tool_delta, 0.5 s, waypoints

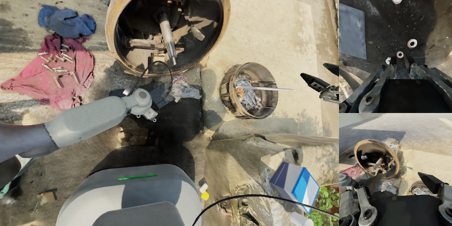R 460 222 139, -30 57 77, 93 0 36, 101. L -2 752 66, 0 100 1, -63 0 -77, 20. Camera 759, 24 97 5, 97 -24 0

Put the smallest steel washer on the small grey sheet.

L502500510500500500494
